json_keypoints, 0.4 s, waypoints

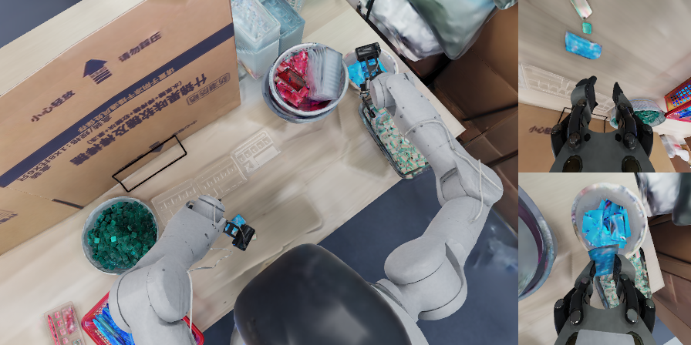R 460 -638 145, 41 -36 -84, -41 -89 19, 31. L 382 40 91, 1 0 -100, -46 89 0, 27. Camera 191 10 1306, 20 -15 -97, -59 -80 0
{"right": {"points": [411.2, -594.1, 245.0, 470.4, -615.3, 139.7, 449.7, -660.6, 149.4]}, "left": {"points": [381.2, 39.9, 211.4, 371.6, 61.2, 91.4, 392.9, 19.5, 91.4]}}

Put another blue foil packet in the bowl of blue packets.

{"right": {"points": [453.1, -622.2, 236.4, 510.3, -647.5, 132.0, 493.5, -683.3, 139.2]}, "left": {"points": [348.7, 3.1, 192.8, 342.5, 24.6, 72.6, 354.5, -20.0, 72.9]}}
